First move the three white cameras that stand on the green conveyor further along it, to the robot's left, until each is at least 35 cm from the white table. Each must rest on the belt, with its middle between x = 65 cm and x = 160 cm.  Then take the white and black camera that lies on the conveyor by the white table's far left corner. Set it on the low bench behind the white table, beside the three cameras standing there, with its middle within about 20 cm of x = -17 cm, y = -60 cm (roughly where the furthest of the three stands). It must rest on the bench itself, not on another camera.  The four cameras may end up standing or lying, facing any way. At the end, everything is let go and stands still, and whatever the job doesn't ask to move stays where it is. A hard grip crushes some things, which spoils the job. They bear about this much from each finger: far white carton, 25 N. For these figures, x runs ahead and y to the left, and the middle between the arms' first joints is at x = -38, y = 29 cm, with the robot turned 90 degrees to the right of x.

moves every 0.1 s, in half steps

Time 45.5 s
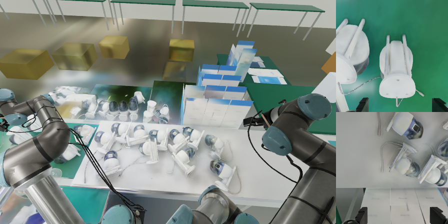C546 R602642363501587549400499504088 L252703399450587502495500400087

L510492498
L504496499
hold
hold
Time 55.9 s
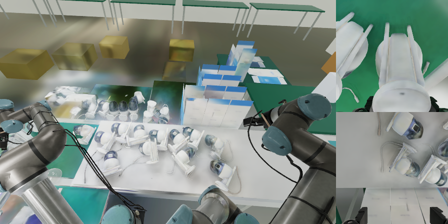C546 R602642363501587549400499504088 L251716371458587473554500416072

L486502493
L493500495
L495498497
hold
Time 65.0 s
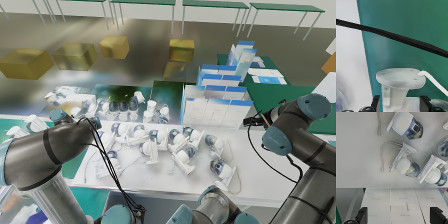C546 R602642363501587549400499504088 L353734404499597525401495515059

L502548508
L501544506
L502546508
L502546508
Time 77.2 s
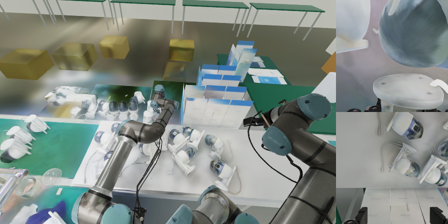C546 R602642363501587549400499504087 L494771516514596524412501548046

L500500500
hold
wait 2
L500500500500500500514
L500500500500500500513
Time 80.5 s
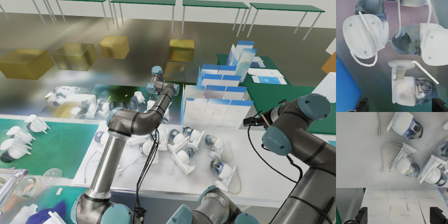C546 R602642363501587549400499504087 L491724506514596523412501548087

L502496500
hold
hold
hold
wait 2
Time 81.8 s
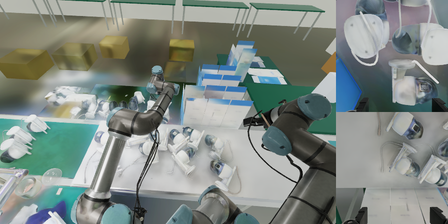C546 R602642363501587549400499504087 L491724506514596523412501548087

hold
hold
hold
hold
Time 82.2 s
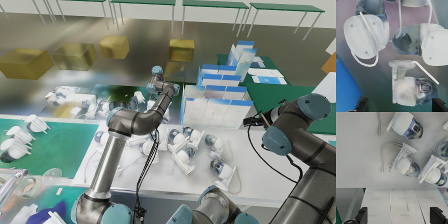C546 R602642363501587549400499504087 L491724506514596523412501548087

hold
hold
hold
hold
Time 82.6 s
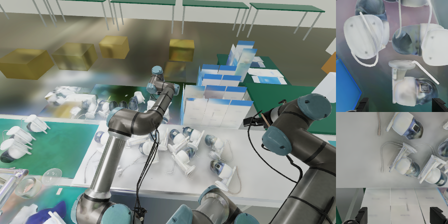C546 R602642363501587549400499504087 L491724506514596523412501548087

hold
hold
hold
hold
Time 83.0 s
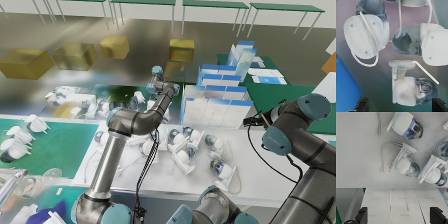C546 R602642363501587549400499504087 L491724506514596523412501548087

hold
hold
hold
hold
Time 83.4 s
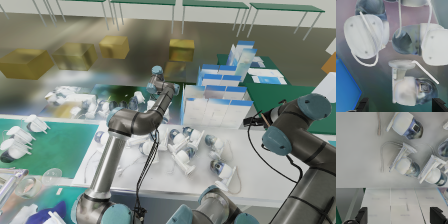C546 R602642363501587549400499504087 L491724506514596523412501548087

done
